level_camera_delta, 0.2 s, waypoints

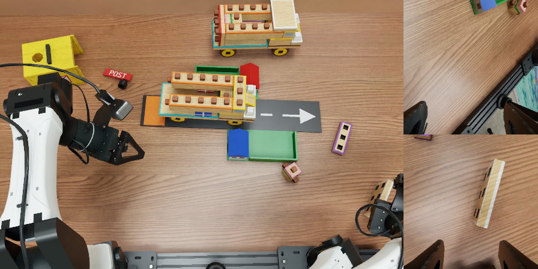R 414 769 96, 20 89 41, 96 -9 -27, 46. L -149 700 215, 65 76 -2, 69 -61 -39, 65. Camera 908, 1 94 34, 100 -1 0

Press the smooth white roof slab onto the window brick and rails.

R511534506506510504499 L500500500500500500501
